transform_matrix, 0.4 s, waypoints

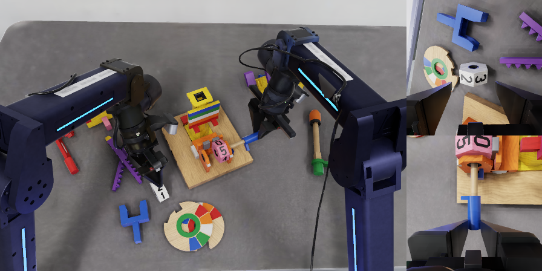R 392 -149 66, -23 17 -96, 89 43 -13, 18. L 279 97 63, -41 -25 -88, 74 46 -48, 61. Camera 8 -2 700, 51 -2 -86, 0 -100 2
right matrix: -0.393 0.892 -0.225 0.392 0.884 0.434 0.175 -0.149 0.254 -0.130 -0.958 0.066; gripper: 0.018
left matrix: -0.526 0.742 -0.415 0.279 0.850 0.465 -0.247 0.097 0.009 -0.483 -0.876 0.063; gripper: 0.061

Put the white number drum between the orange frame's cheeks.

right matrix: -0.393 0.892 -0.224 0.392 0.884 0.434 0.175 -0.149 0.253 -0.130 -0.959 0.066; gripper: 0.000
left matrix: -0.525 0.738 -0.424 0.262 0.851 0.462 -0.249 0.088 0.012 -0.491 -0.871 0.031; gripper: 0.062
